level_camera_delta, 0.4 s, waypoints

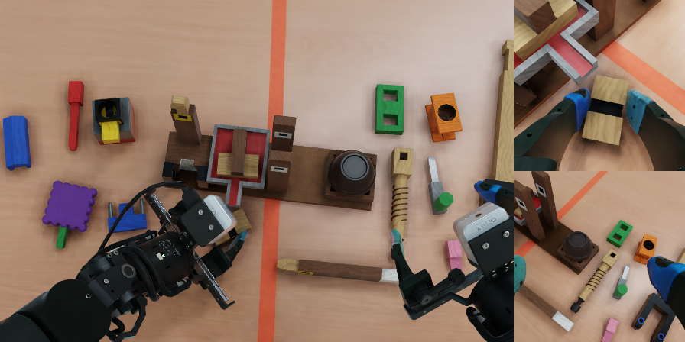R 187 720 170, -38 47 80, 87 -11 47, 92. L -31 893 198, 64 59 49, 58 4 -81, 28. Camera 914, 0 96 29, 100 0 0

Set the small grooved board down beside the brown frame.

L520492487492476500472
